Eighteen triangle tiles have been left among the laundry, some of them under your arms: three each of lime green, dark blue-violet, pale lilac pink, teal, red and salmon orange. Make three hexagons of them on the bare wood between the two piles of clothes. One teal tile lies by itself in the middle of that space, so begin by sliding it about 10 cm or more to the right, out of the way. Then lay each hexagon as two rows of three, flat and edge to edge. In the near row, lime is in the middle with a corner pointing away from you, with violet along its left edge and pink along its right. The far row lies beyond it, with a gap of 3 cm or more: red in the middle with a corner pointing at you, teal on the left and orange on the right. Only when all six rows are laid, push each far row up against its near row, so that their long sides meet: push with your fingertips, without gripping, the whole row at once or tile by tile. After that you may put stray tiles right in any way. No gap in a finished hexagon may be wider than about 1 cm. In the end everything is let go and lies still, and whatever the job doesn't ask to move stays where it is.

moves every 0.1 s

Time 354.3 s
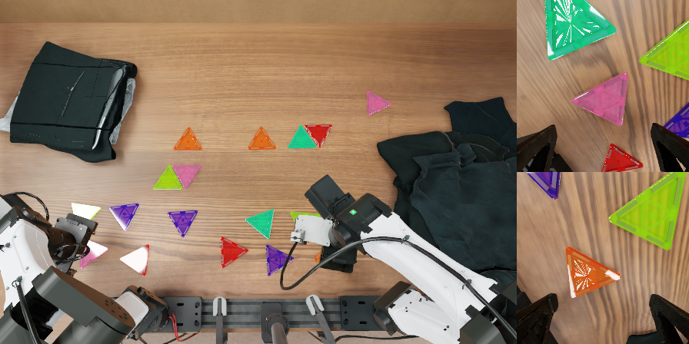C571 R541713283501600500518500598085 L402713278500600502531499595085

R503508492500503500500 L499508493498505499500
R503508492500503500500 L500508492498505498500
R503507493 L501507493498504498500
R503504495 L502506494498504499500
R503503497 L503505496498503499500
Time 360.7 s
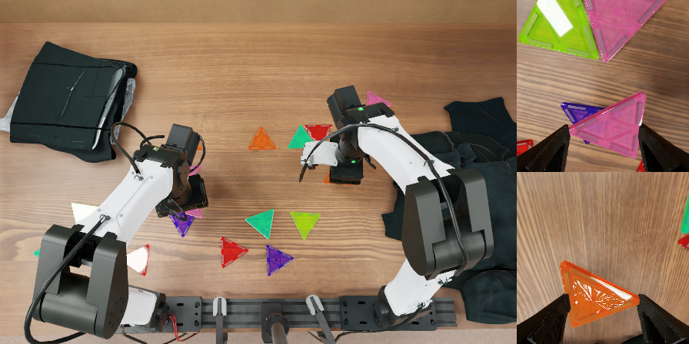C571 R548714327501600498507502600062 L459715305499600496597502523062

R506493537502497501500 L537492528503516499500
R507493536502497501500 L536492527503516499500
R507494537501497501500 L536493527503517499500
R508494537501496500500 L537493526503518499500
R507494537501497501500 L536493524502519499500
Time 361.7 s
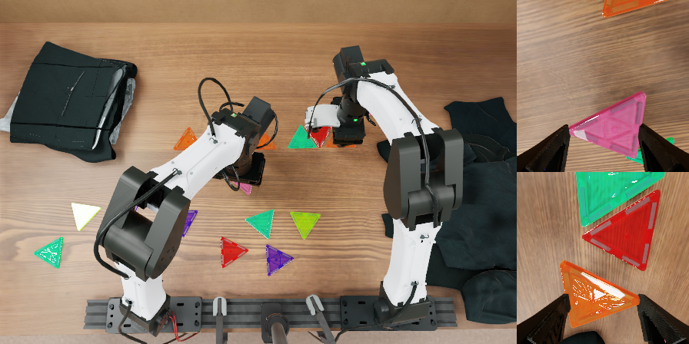C571 R550716350501600498499502600062 L489714322498600498598501481062

R506507514501498501500 L524493517501516499500
R506505514 L520494515501514499500
R506503514 L516494512501512499500
R504502514503499501500 L513496511502512498500
R504502512503499501500 L511498510502512498500
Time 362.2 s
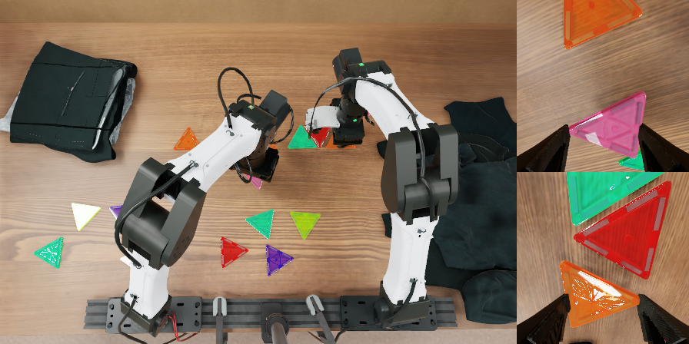C571 R551720351501600497497503600062 L495715325498600498594501467062

R504502511 L510500509501512499500
R504503509 L510500509501512499500
R504505507 L511500509501512499500
R505506506 L510499509501512499500
R505505504 L508498508502509498500
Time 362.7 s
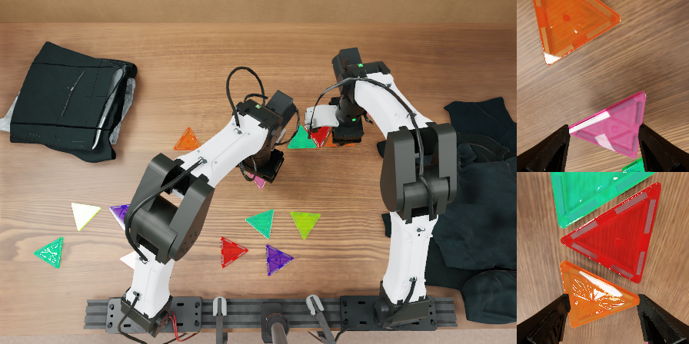C571 R551721353500600500496501600062 L498717326498600497590501457062

R505504503 L505496507502507498500
R505503502 L504495506502505498500
R505503502 L503495506501504499500
R505503502 L503495505501503499500
R505503502 L503495506501503499500
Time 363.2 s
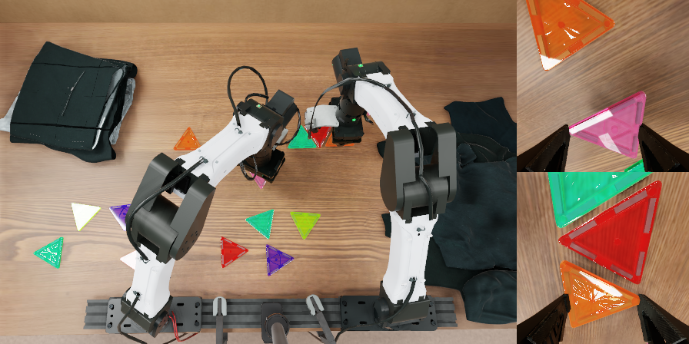C571 R551722353500600499496501600062 L498717327498600498589501454062

R505502502 L503496505
R502500502 L502497504
R500499502
R499498502
R499498502
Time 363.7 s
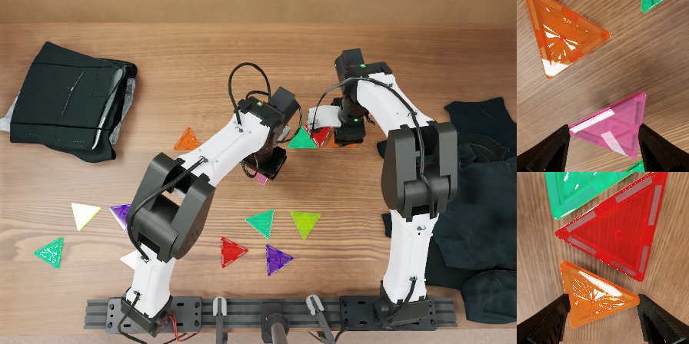C571 R552723353500600499497501600062 L499716329499600499588501452062

R499499502
R499499502
R499498502
R499498502
R500499502
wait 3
R497499500 L499506500
R495499500 L498511501
R494500499 L496514500500501500500
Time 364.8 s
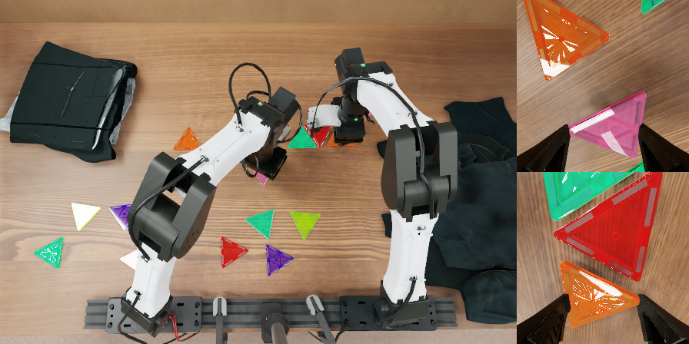C571 R552722354500600499497501600062 L500717329500600500587500452062

R493500499 L495515498
R493500498 L493514495
R493500497 L492515494
R492500497 L493516495
R491500497 L493517495
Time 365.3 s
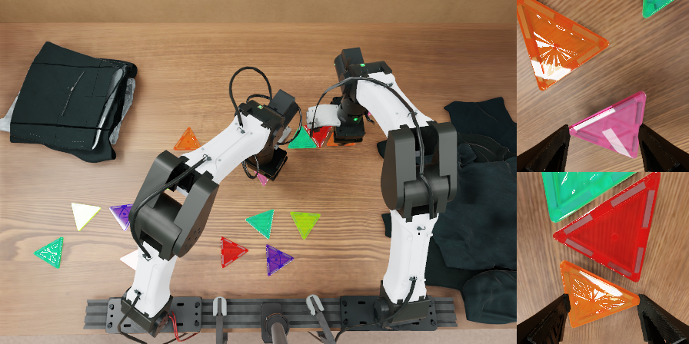C571 R552722354500600499497501600062 L500720330500600501587500451062

R492500497 L492515495
R493500497 L492512494
R494500497 L492509494
R495500497 L493507495
R495500497 L493507495
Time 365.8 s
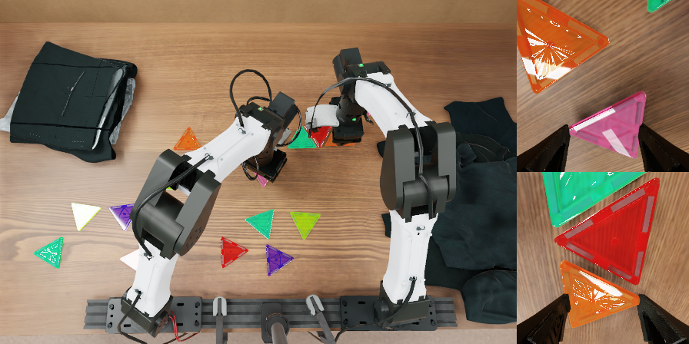C571 R551722354500600499497501600062 L500722329500600500587500450062

R495500497 L493507496
R496500497 L494505497
R497500498 L497502499
R499500498 L499501499
hold
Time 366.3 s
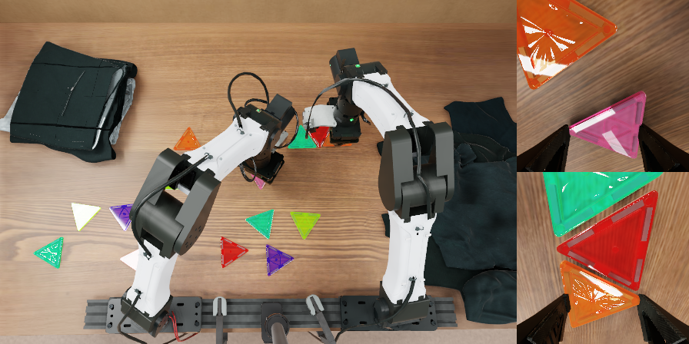C571 R549722353500600499497501600062 L498723328499600499587500451062

hold
hold
hold
hold
hold
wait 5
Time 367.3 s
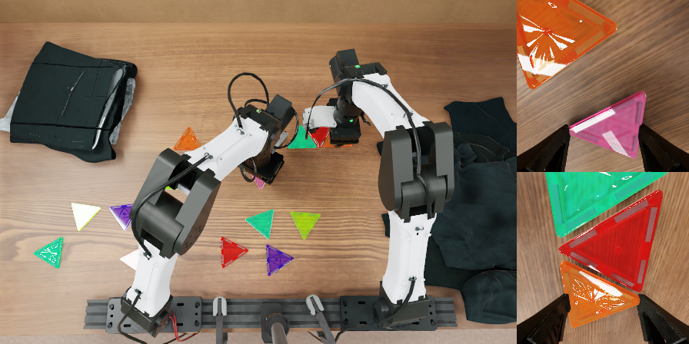C571 R550723353500600499497501600062 L498723328499600499587500451062

R500499500500500500524 L500500500500500500524
R500499500500500500524 L500500500500500500524
R500499500500500500513 L500500500500500500513
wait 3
R500494505502500500500 L502495504501500499500
R499489509504500500500 L504491507503500498500
R499479509504500501500 L504480507503500498500
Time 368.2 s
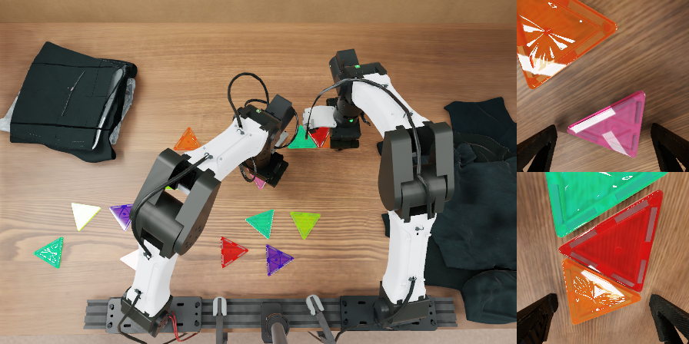C571 R550723353500600499497501600085 L498723328499600499587500451085

R499470508504500501500 L504469507503500498500
R498458501503506500500 L493456503502501498500
R496450494502512500500 L483447500502501498500
R493458491504515500500 L472453500504502497500
R491470491506515501500 L467465502507502496500
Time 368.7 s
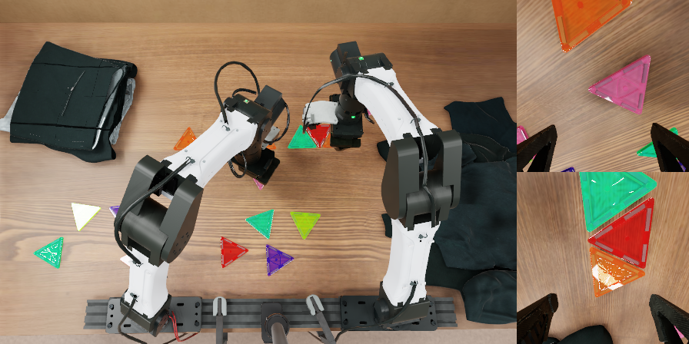C571 R548711348500600497506503600085 L491712326498600496587500450085

R491483485504515500500 L461479495504503497500
R495493487501512500500 L472489495502503499500
R495498487501512500500 L473492495502503499500
R496498485502513500500 L469492494503503499500
R494496481502514500500 L460491492503503499500
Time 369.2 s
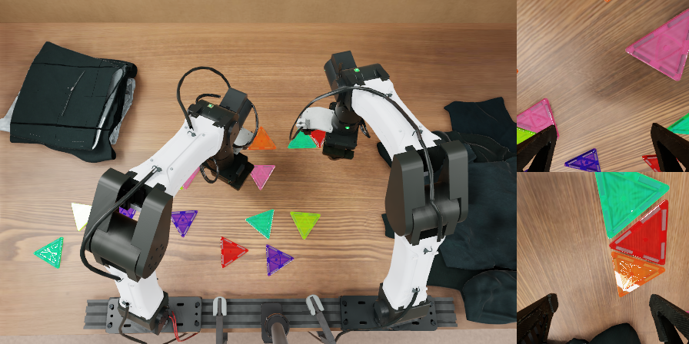C571 R545710341501600497520503598085 L476711322498600495586499450085

R495493488502511500500 L472489497504503498500
R495493488502511500500 L472491497504504499500
R495496486502513500500 L469493495503504499500
R493497481502514500500 L460494492503503499500
R495495488502511500500 L472492496504503499500
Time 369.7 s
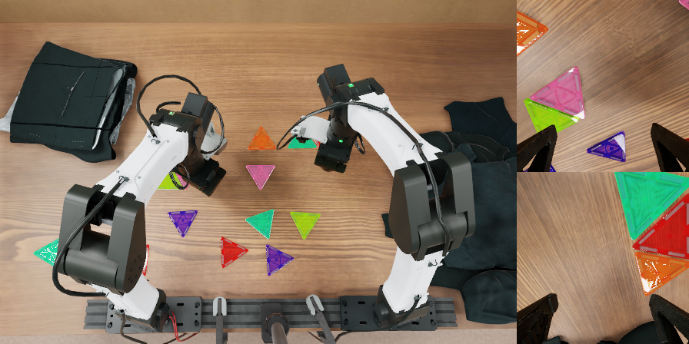C571 R542710334501600497533502594085 L462712319499600495586499449085

R495495488502512500500 L472492496503504499500
R495496486502513500500 L469493495503504499500
R494497481502514500500 L460494493503504500500
R495496488502511500500 L472493496503504500500
R496496488502512500500 L473493496503505500500
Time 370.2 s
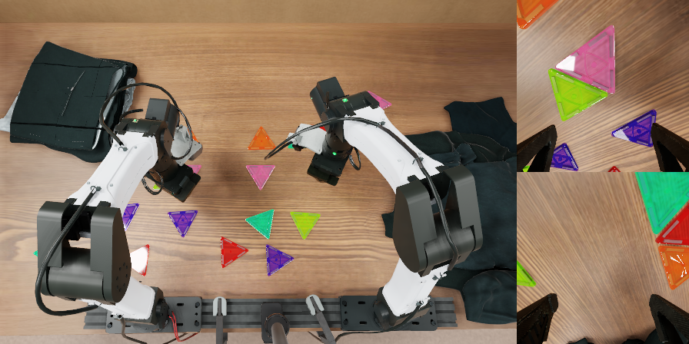C571 R540710327501600497545502589085 L449712316500600495585498448085

R495498486502513500500 L468494494503505500500
R494498481501514500500 L459495491503504500500
R495497488502511500500 L471493495504504500500
R495497489502512500500 L472494496504505500500
R495498486502513500500 L468496495503505501500
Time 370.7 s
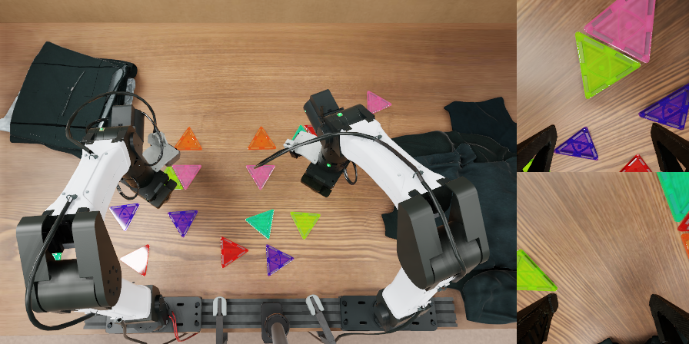C571 R537710320501600497556502583085 L436712313501600496585497447085

R493498481502514500500 L459497492503504501500
R495497488502511500500 L472496494503504501500
R496498489502512500500 L472496494503505501500
R496499487502513500500 L467496494503505501500
R494499481501514500500 L458498492502504501500
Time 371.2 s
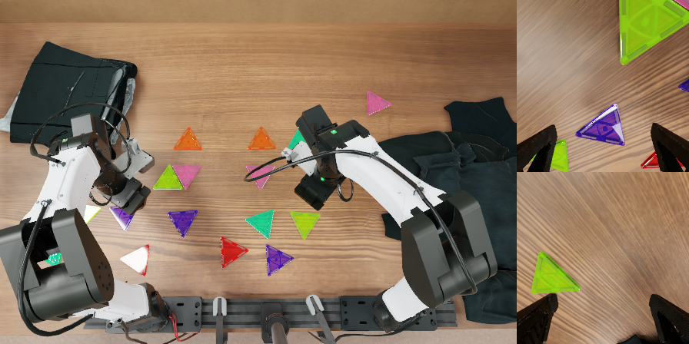C571 R535710313501600497566501575085 L422714309501600497584497446085

R495498488502511500500 L471497494502505501500
R495498489502512500500 L471497495501506501500
R495499486502513500500 L467497494501506501500
R493499481501515500500 L457497493501504501500
R495498488502512500500 L468495499502504501500
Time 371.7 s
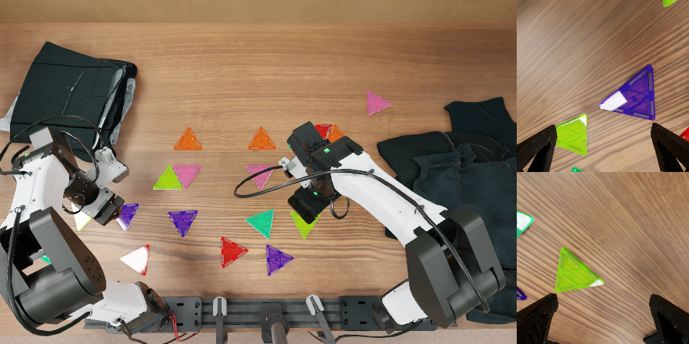C571 R532710306501600497574501567085 L410714304502600497584496445085

R496499490502512500500 L470493502502505502500
R496501490502512500500 L471493502502505502500
R496501489501512500500 L468494501502504502500
R497500491502511500500 L471494500502504502500
R498500495502509500500 L478494502501504502500
